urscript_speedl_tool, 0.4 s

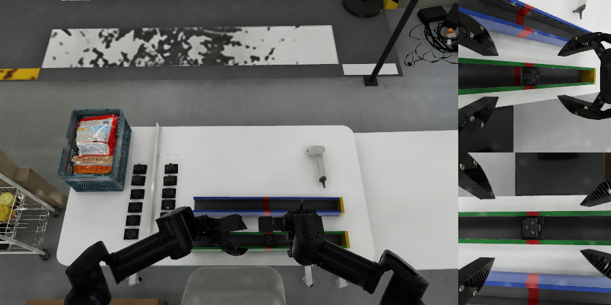R 196 1288 292, -1 100 0, -1 0 100, 94. L 40 1285 289, 61 79 1, 1 0 -100, 71. Camera 1362, -1 90 45, 100 1 0

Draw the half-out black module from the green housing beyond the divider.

speedl(in_tool([-0.107, -0.001, 0.012, 0.00, 0.01, 0.00]), a=5) # right
rq_move(1) # right
speedl(in_tool([0.085, 0.001, 0.061, 0.00, 0.00, 0.00]), a=5) # left
rq_move(59) # left
